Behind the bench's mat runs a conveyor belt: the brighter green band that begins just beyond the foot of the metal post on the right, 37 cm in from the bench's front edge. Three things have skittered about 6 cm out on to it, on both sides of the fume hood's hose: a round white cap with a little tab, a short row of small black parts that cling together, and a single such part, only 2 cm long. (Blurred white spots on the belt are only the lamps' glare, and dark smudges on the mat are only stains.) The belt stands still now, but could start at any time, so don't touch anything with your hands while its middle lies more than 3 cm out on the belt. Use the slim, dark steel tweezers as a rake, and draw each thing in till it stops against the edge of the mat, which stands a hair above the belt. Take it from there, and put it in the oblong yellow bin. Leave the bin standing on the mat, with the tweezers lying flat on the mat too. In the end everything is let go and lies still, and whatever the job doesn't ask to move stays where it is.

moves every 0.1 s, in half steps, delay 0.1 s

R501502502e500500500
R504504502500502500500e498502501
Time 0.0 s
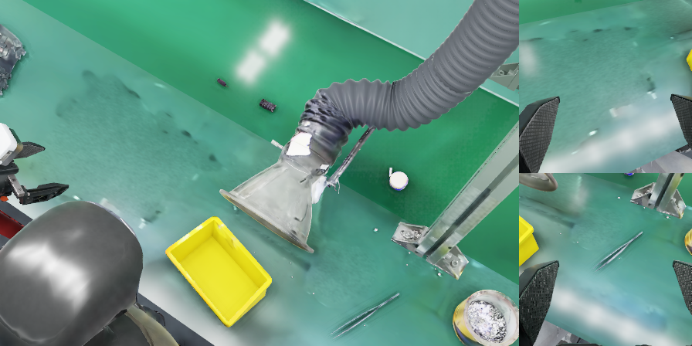C564 R534697279515556581598500482083e498692222 L420700353569558544558493419082e386697298

R511510505500504497500e498504501
R516516508501506494500e497506502
R521522512501508494500e495508503
R524526517500510493500e497510507
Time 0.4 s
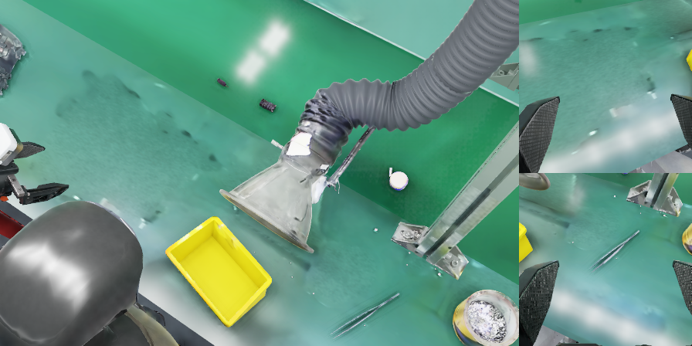C564 R536699279518556581598499479083e498693222 L420700353569557544558493419082e386697298

R527530520501512492500e497510507
R527534525503512490500e495512506
R528536526504514492500e493512507
R528538529504516492500e494514509
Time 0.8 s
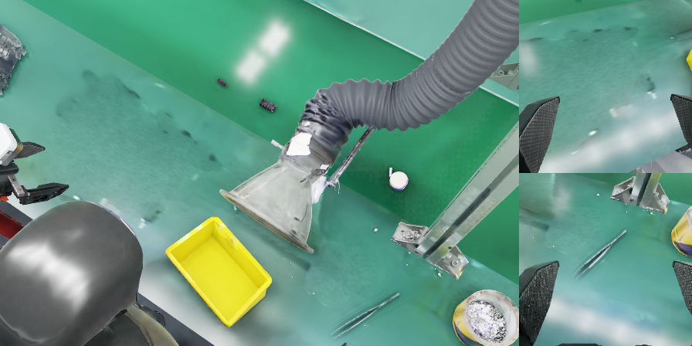C564 R541705282527555579596495471083e497694223 L420700353569557544558493419082e386697298

R525538532506518491500e493516510
R520540535507518490500e491518511
R517538537509520491500e491518511
R514538537509522491500e491516511
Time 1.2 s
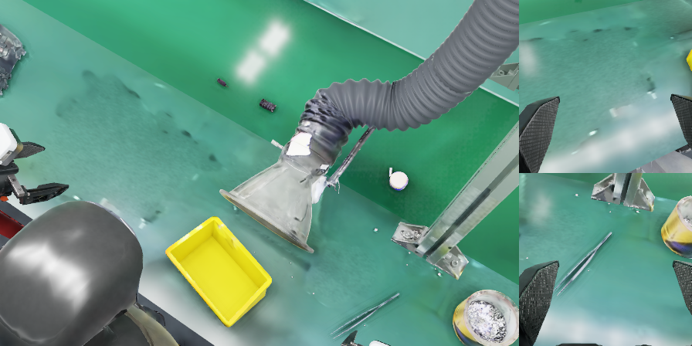C564 R546712287539551577591492459083e495697225 L420700353569557544558493419082e386697298

R508538536510524493500e489516512
R501536536511524495500e488518514
R495534535512524496500e488518514
R491532533512524496500e488516514
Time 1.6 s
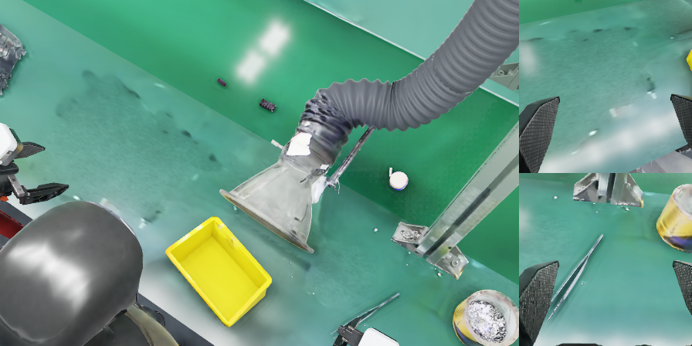C564 R548720292553546571583491445083e493700227 L420700353569557544558493419082e386697298

R486532529512526499500e488516514
R481528525510526500500e488514514
R476526522510526503500e488514514
R472524520510526503500e488512514
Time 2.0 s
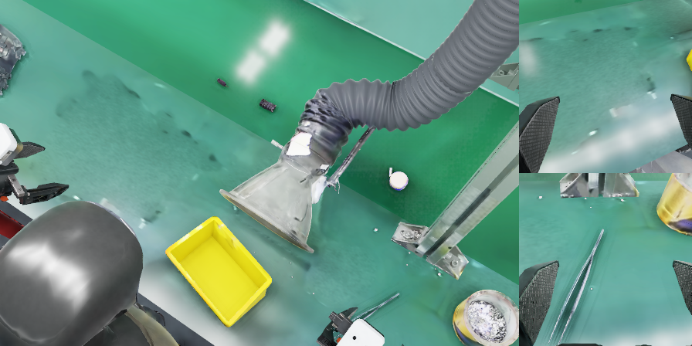C564 R546727295565543563572493431083e491703229 L420700353569557544558493419082e386697298

R470522516508524504500e489512512
R468520513508522504500e488510511
R466518511507520507500e490510510
R468514510507518507500e490508510
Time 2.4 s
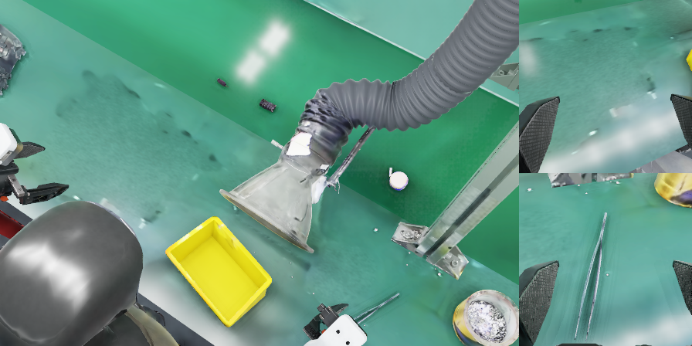C564 R542732296573544553560496420083e489705231 L420700353569557544558493419082e386697298

R470510509506516505500e491508509
R474506508505512504500e493506507
R479502508505508504500e495504506
R486498508504504502500e498502504
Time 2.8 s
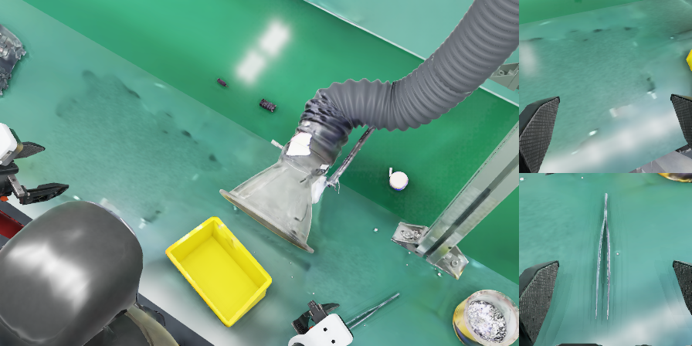C564 R538735296576546546552499415083e488706233 L420700353569557544558493419082e386697298

R490496510e500502503
R493494510
R494492509
R494492509
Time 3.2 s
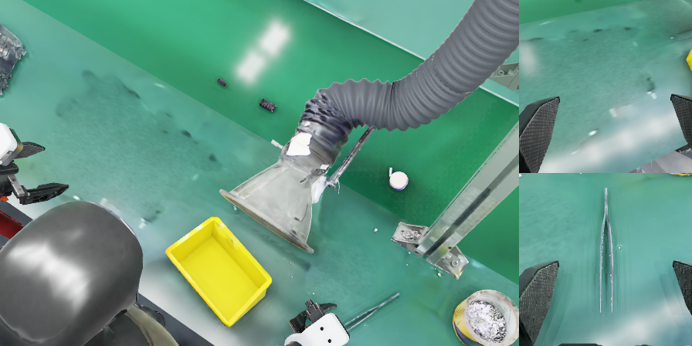C564 R537736296577546544550499414083e487706233 L420700353569557544558493419082e386697298

R496492508506498501500
R496492508
R497492507
R500496503
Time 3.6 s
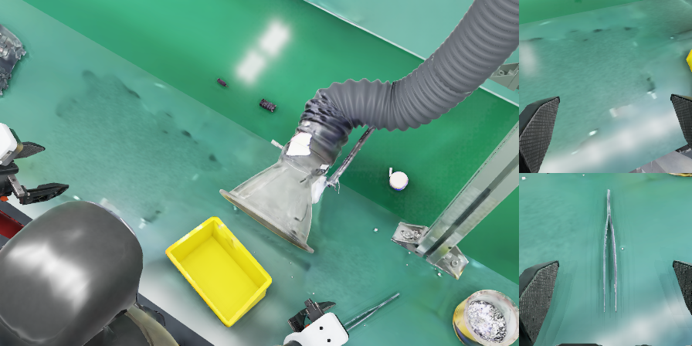C564 R537735297577546545551500414083e487706233 L420700353569557544558493419082e386697298

hold
hold
hold
R500504500500500500460
R501506502500500500460
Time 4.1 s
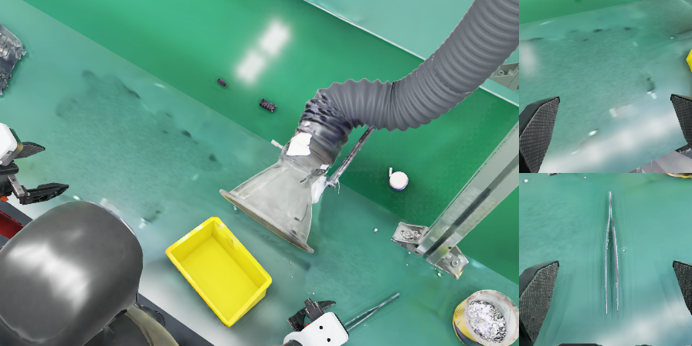C564 R537735297577546545551501414076e487706233 L420700353569557544558493419082e386697298

R501510502499500498461
R501514502500500500481
R501514502499500498492
R503512500
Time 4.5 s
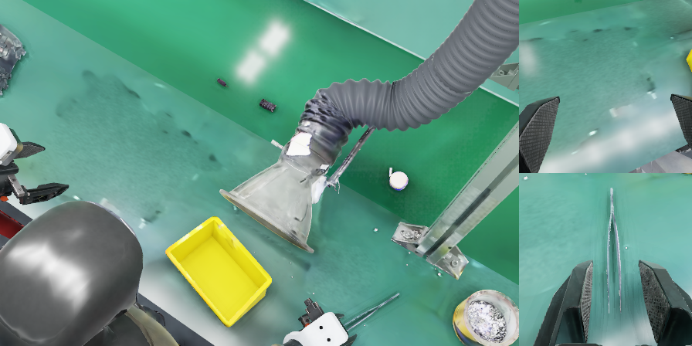C564 R537736297576546546551502414032e487706233 L420700353569557544558493419082e386697298

R503512500
R503514500
R501512502
R501512502
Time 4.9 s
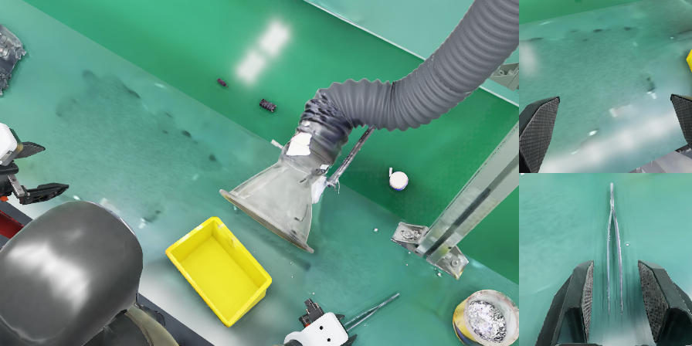C564 R537738298576546546551501414031e487707234 L420700353569557544558493419082e386697298

R501512502
R501512502
R501512502
R501516502
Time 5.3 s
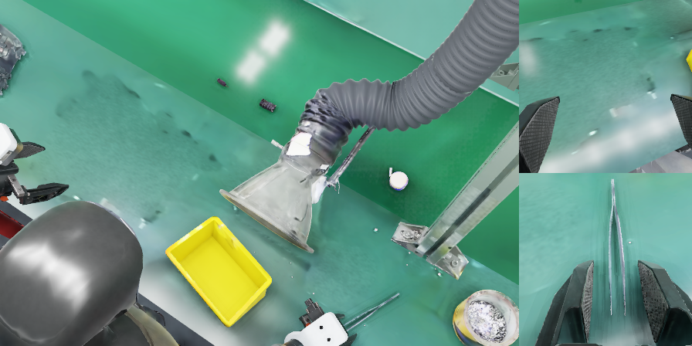C564 R537739298577545546550502414031e487707235 L420700353569557544558493419082e386697298

R500518500
R498518497
R497516495494500502500
R500500500500500500500
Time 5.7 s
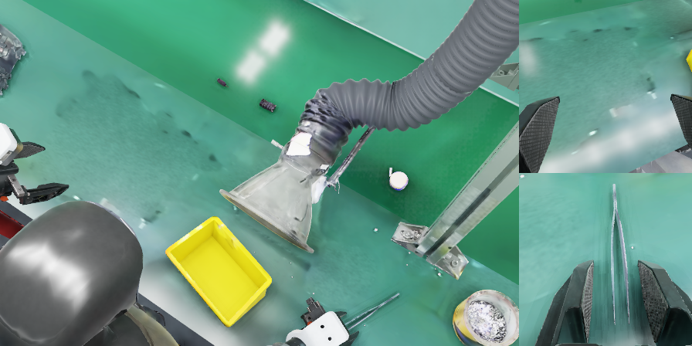C564 R538739299578543546550503414031e487708236 L420700353569557544558493419082e386697298

hold
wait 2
R499502498500500500470
R499502498500500500470
R500502497499500498484
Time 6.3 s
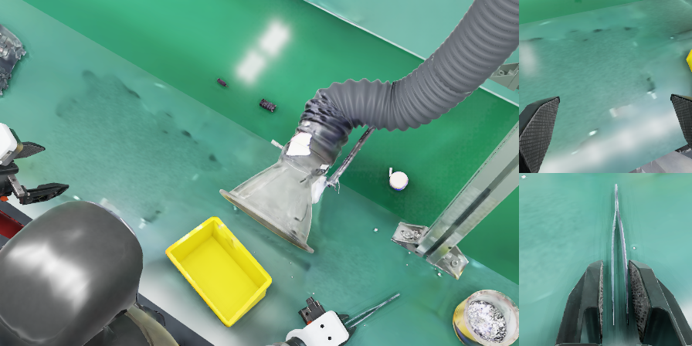C564 R538739299577543547550503414014e487708236 L420700353569557544558493419082e386697298

R500502497497500500491
R500502497497500500491
R502502499498500501491
hold
hold
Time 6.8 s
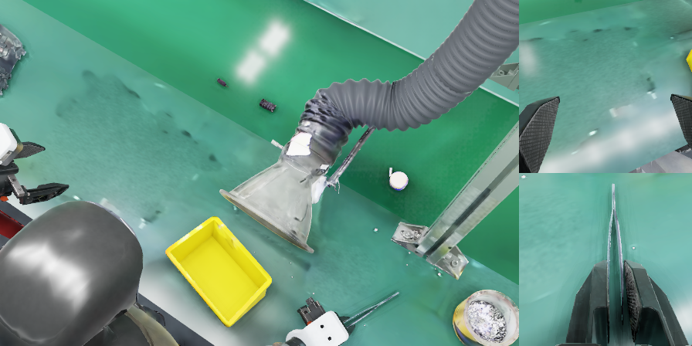C564 R538739299577543547551503414010e487708236 L420700353569557544558493419082e386697298

hold
hold
R502496506494486495491
R505492511485472489491
R506490515480464485491
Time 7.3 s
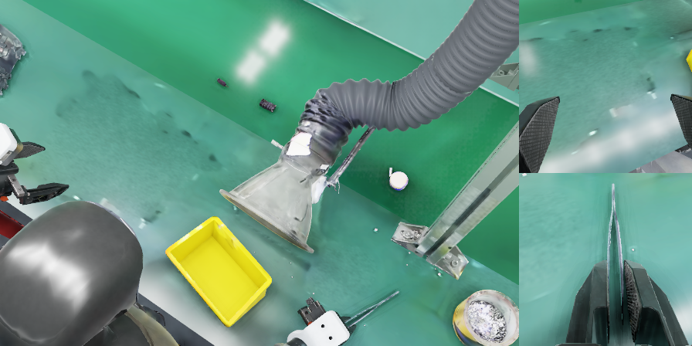C564 R539739299576543549554499416010e489707235 L420700353569557544558493419082e386697298

R505488521481462487491
R506484523482460485491
R509482523481460484491
R513478525483460483491
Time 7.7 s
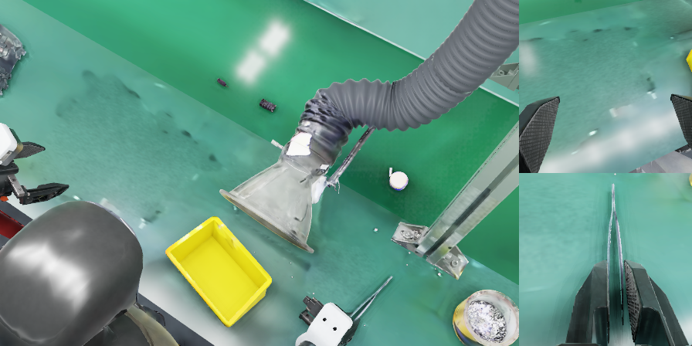C564 R540738302566545560572483432010e497703233 L420700353569557544558493419082e386697298

R515476528483460483491
R520472532481464479491
R524470534478468476491
R527468538475470476491
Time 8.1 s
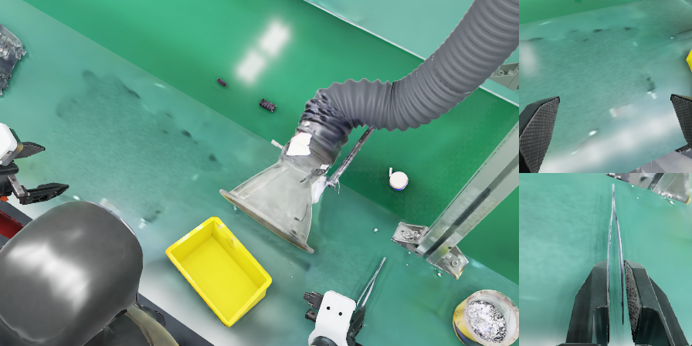C564 R542735306556547568583468454010e506698233 L420700353569557544558493419082e386697298

R528466536474470474491
R530464540474470474491
R534464542475472471491
R537462545475472471491
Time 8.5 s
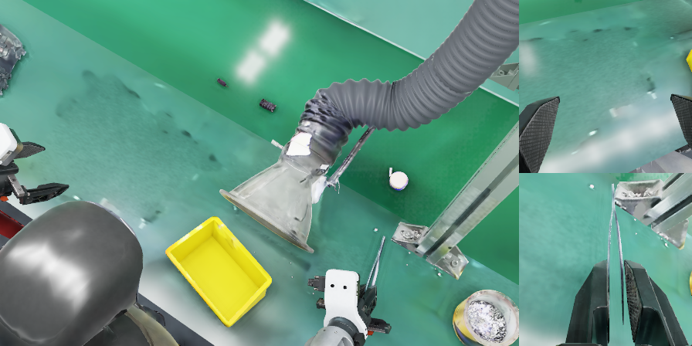C564 R546730314549551571584451477010e515694239 L420700353569557544558493419082e386697298

R540464543473474472491
R541460547472474471491
R542458549472476471491
R542456553471476469491
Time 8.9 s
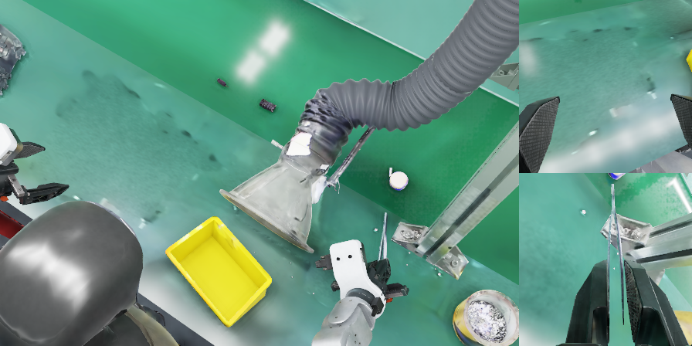C564 R551724323544555571577436502010e523688248 L420700353569557544558493419082e386697298

R544456555471476469491
R545454557471476469491
R546454555471478469491
R546452558473476468491
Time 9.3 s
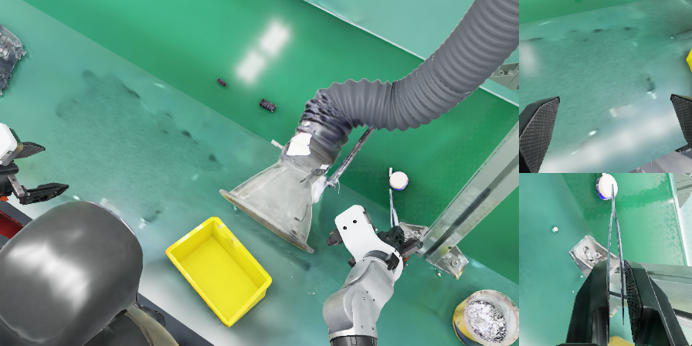C564 R556717333542561568564427526010e528681259 L420700353569557544558493419082e386697298

R543452560474474470491
R544448559474474470491
R544446562473474468491
R533460540482484478491
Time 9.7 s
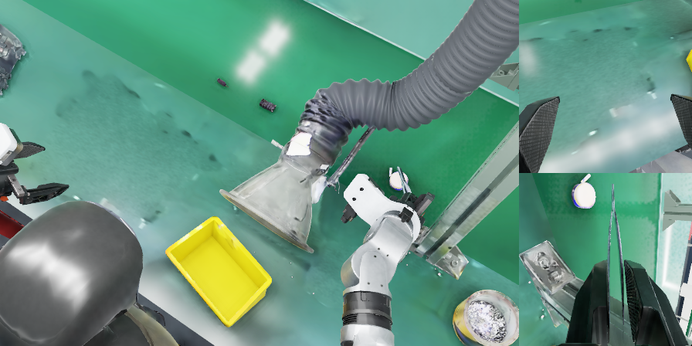C564 R561710344541565564545425548010e528676271 L420700353569557544558493419082e386697298

R523476515492494489491
R516482501
R507476507505500497491
R507474510507500495491
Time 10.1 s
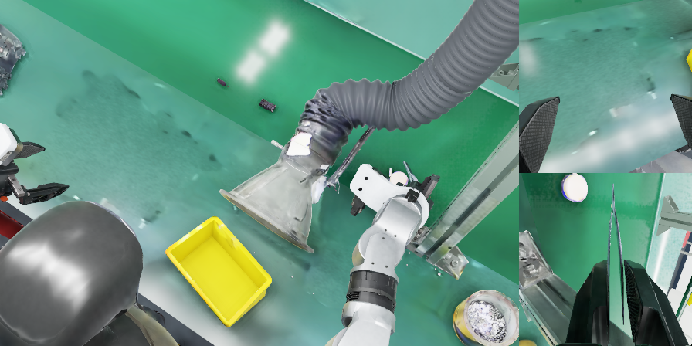C564 R564709347542568561538426556010e527673276 L420700353569557544558493419082e386697298

R509474509507500495491
R507476507505500497491
R505482507
R502490503
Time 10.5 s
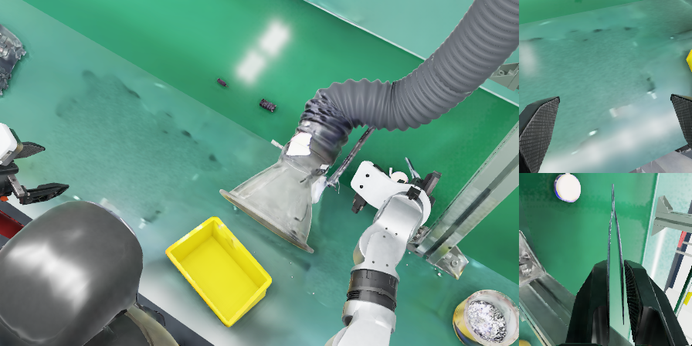C564 R564707348542566562537425555010e527673277 L420700353569557544558493419082e386697298

R503496500
hold
hold
hold
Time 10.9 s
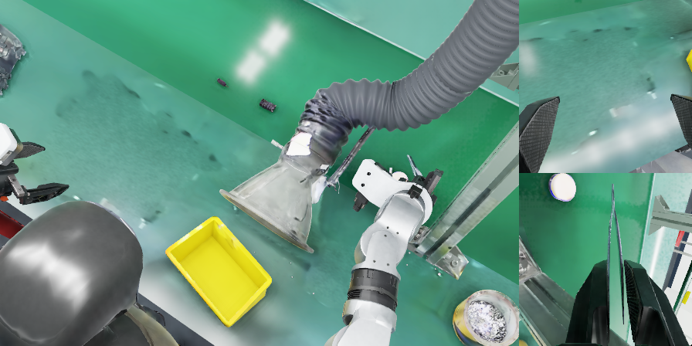C564 R565706348543565563537424554010e527673277 L420700353569557544558493419082e386697298

hold
R500502503e500502503
R505510507500502500491e495506511
R508522514e489512522
R511534519500504500491e484516533
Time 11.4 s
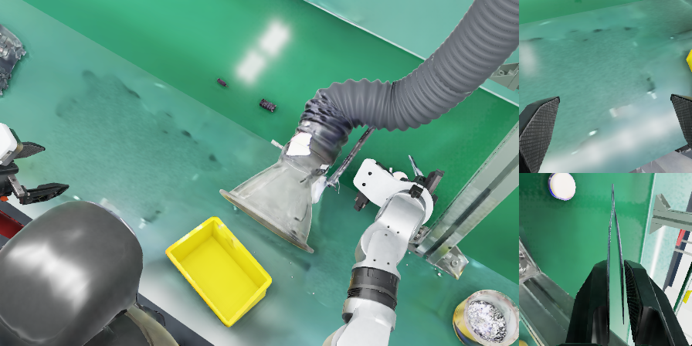C564 R565707349543566562537425554010e527673278 L420700353569557544558493419082e386697298

R511542519499504498491e479516539
R512546516496506498491e474516543
R507550510493504497491e473516541
R505546507492502499491e472514537
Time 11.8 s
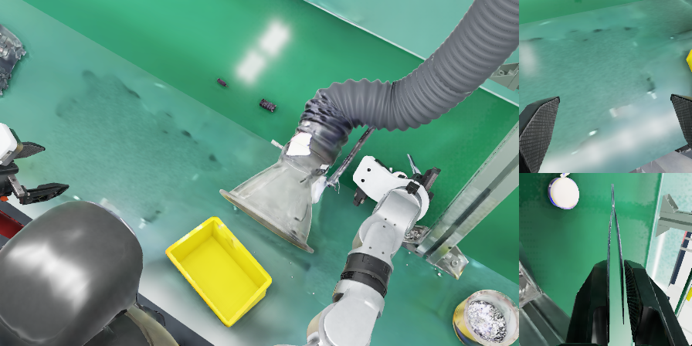C564 R566714352544566561539425553010e523676285 L420700353569557544558493419082e386697298

R503538500493502497491e476510529
R502524499495502496491e484506519
R502512499e493504507
R498506501
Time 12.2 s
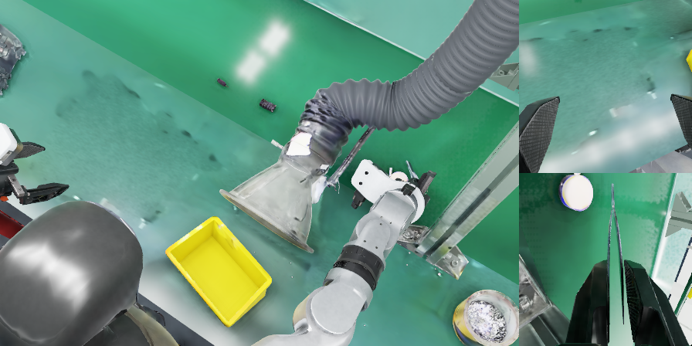C564 R567720353546567558538426555010e520678289 L420700353569557544558493419082e386697298

R497504502
R497502502
R497502502
R497502502
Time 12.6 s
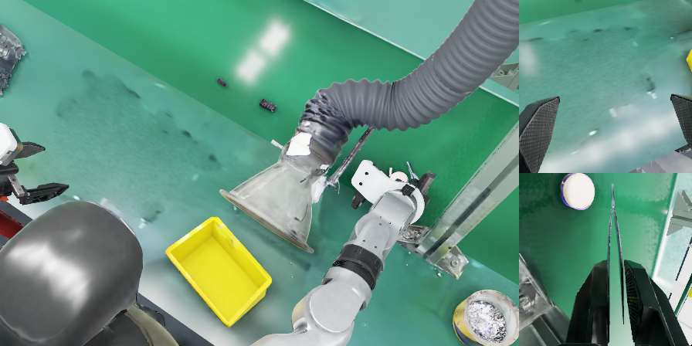C564 R567720353546567558539426555010e520678290 L420700353569557544558493419082e386697298

R497502502
hold
hold
hold
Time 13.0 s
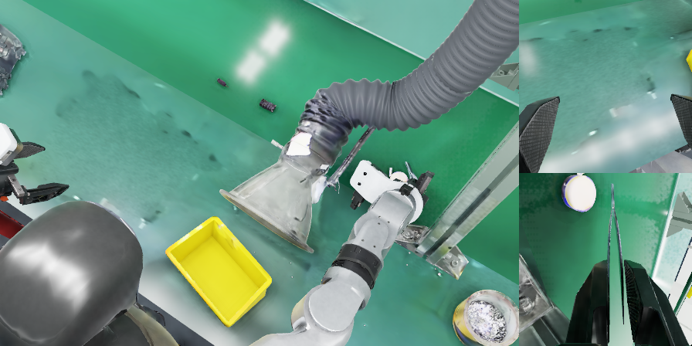C564 R567720353546567558538426556010e519678290 L420700353569557544558493419082e386697298

hold
R500510500
R498520501
R500524500
R500508486487500506491
R497492475478500513491
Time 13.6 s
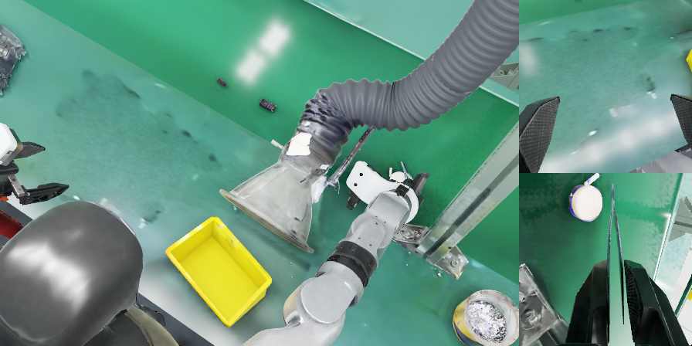C564 R565723354545568558539427556010e517679292 L420700353569557544558493419082e386697298

R496488473478500513491
R489494481484500512491
R491500484487498509491
R492498486490498510491
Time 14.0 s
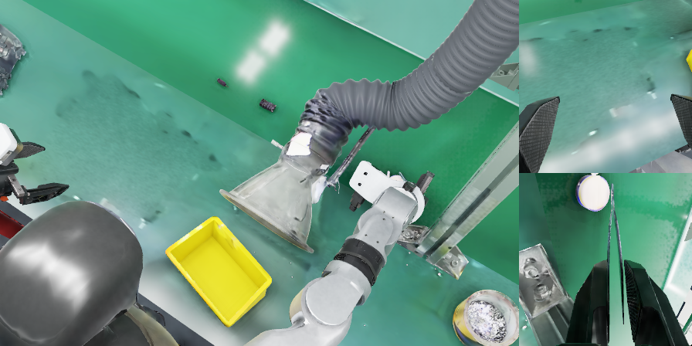C564 R565721350541576550543436564010e519676291 L420700353569557544558493419082e386697298

R494500487490500510491
R494500487491500509491
R496500488493500507491
R495502486495500506491
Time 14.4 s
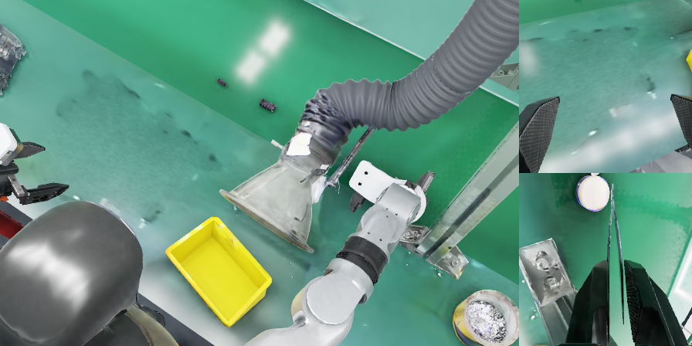C564 R564720349537581546545441567010e519675291 L420700353569557544558493419082e386697298

R494502487496500505491
R494502487496500505491
R491506487495500506491
R492506486495500506491
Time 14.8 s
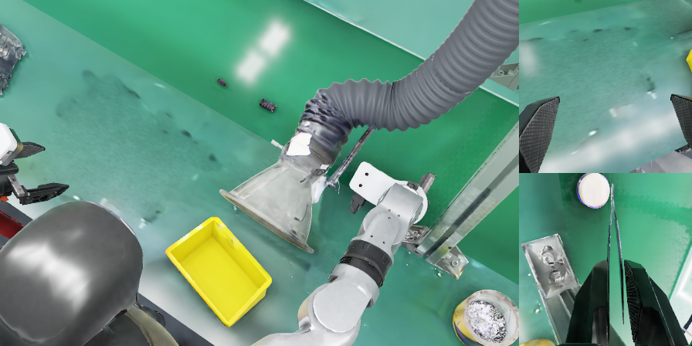C564 R563719347535582545545443569010e521674289 L420700353569557544558493419082e386697298

R493508483495500506491
R494508485496500505491
R495508489496502505491
R497508492
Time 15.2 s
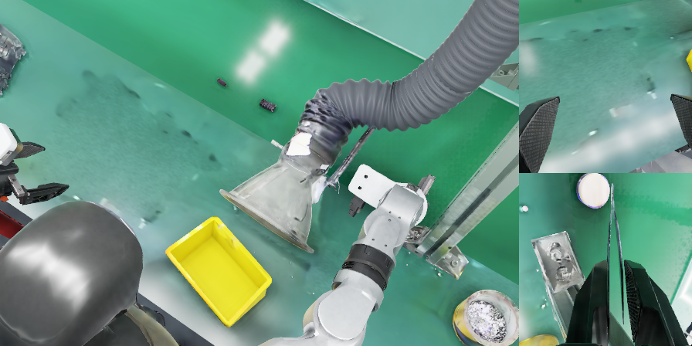C564 R563719346533584544545445570010e522674287 L420700353569557544558493419082e386697298

R498508494
R497506495
R498506497
R499506496
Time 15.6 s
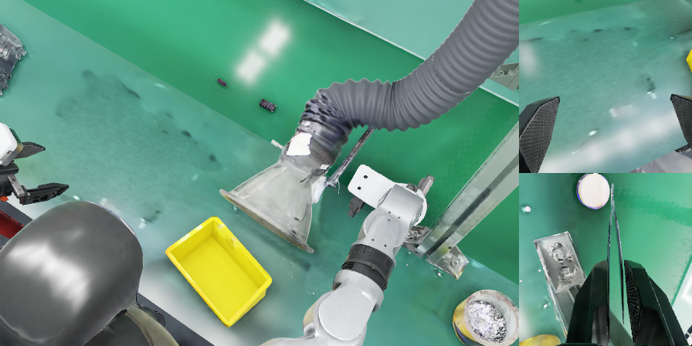C564 R562719345533584543546446570010e522674287 L420700353569557544558493419082e386697298

R500504497
hold
hold
hold
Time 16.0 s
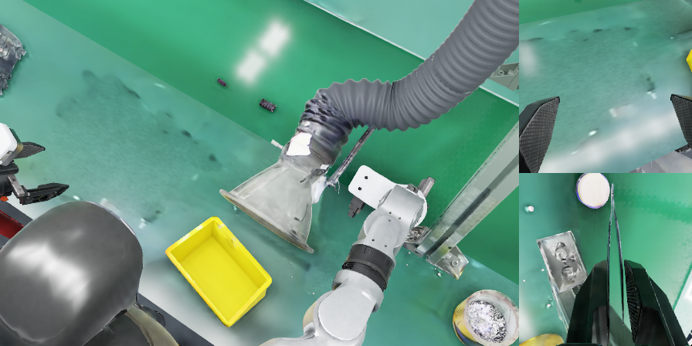C564 R562719345533584542547447570010e523673285 L420700353569557544558493419082e386697298

R495456496502496503491
R491410491505494507491
R466386470512486516491
R438388458518476526491
R415398452521470534491
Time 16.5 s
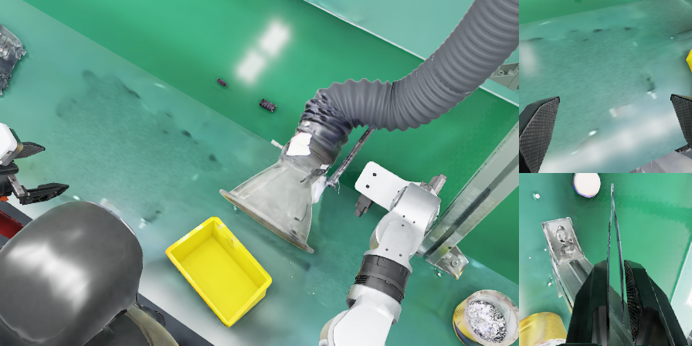C564 R561706339526585545548448570010e527668279 L420700353569557544558493419082e386697298

R398404467523466535491
R407418482525466536491
R421432492525466536491
R428442499525468536491
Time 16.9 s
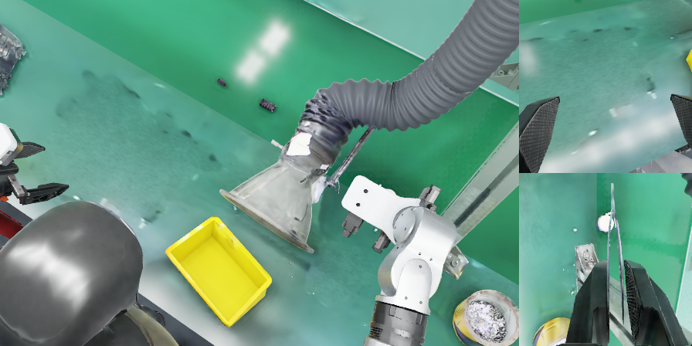C564 R547693332500582557547450573010e530664264 L420700353569557544558493419082e386697298

R434440500524470534491
R436442499524472534491
R432442501524472534491
R434444500524472534491
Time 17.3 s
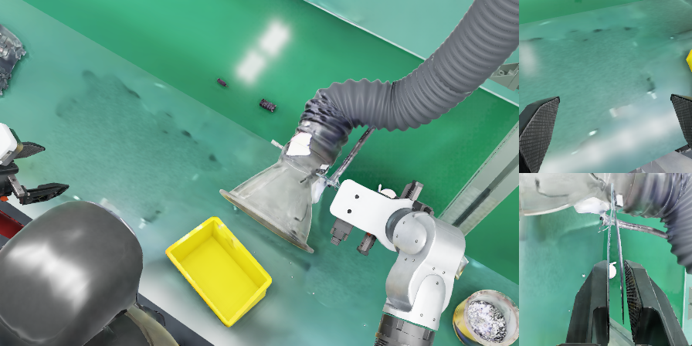C564 R535685332472572563543451575010e530664262 L420700353569557544558493419082e386697298

R434442500524472534491
R434442500524472537491
R431444500524472537491
R433444498524472537491
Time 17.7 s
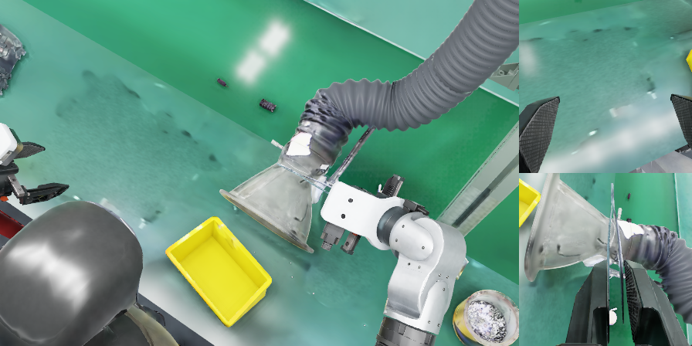C564 R524677332448557564541451577010e530665262 L420700353569557544558493419082e386697298

R433444498523472535491
R430442498524470534491
R432444497524470534491
R433444496524472537491
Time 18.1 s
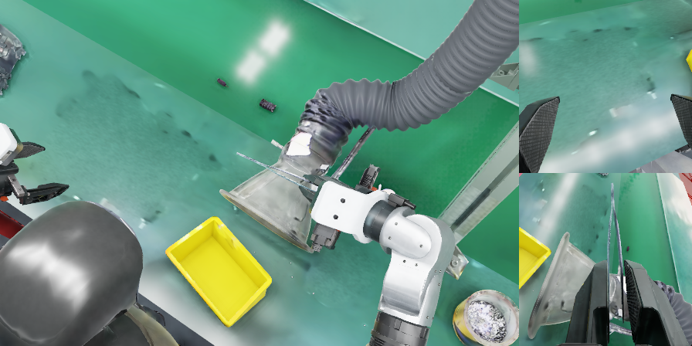C564 R513669332428536559539450578010e530668263 L420700353569557544558493419082e386697298

R435444495524472537491e498510514
R458458496517482525491e500502507
R480478497508492511491
R494488499505498504491
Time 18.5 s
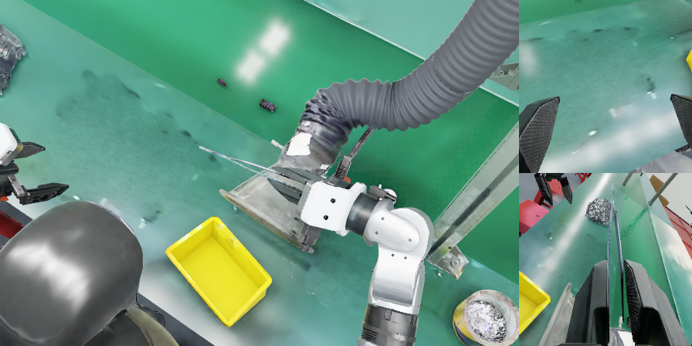C564 R503662331416517551537449578010e530670266 L420700353569557544558493419082e386697298

R497488500
R500488500
R500490500
R500492500
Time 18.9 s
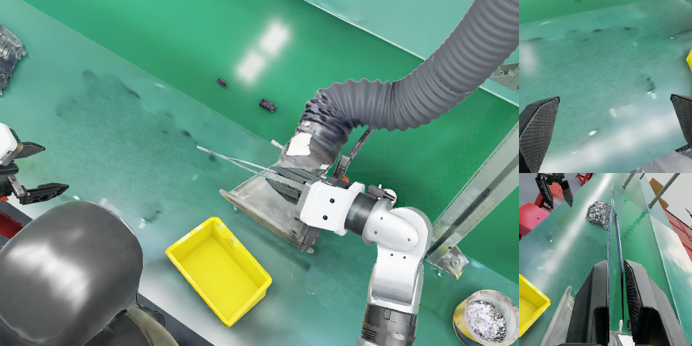C564 R503662331415516551537449578010e530670266 L420700353569557544558493419082e386697298

R501494502
R500496500
hold
hold
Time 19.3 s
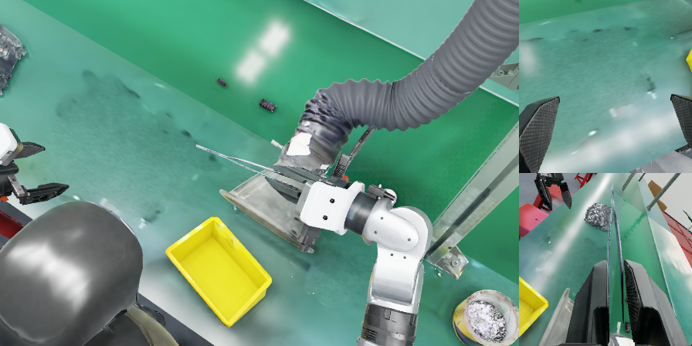C564 R503661331415515551537448577010e530670266 L420700353569557544558493419082e386697298

hold
hold
L525484497508514494460
L549468493516526488460
L570456488521536485466
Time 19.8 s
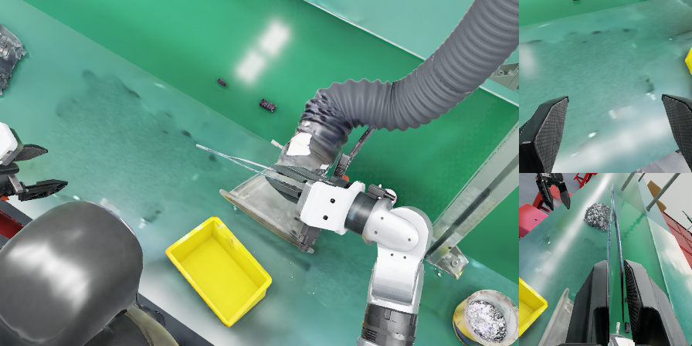C564 R503661331415515551537448577010e530670266 L422699353571555543555494417059e386697299

L572456484521540485485
L573458483521540485494e500496524
L573458483523540484500e499494523
L575456481523542484500
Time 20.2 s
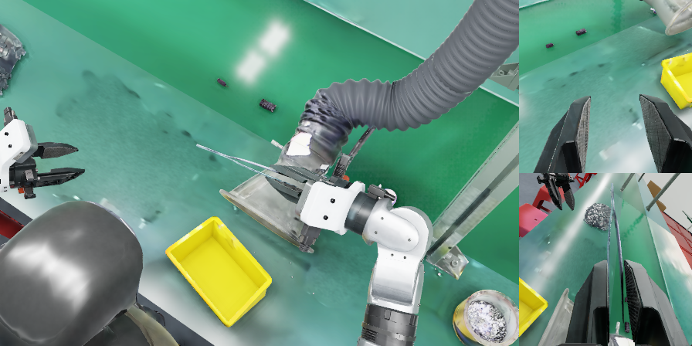C564 R503661331415515551537448577010e530670266 L434691351584543533535502406034e388699305

L573454485522540482500
L570456485522540482500
L570458485520540483500
L570460485520538483500
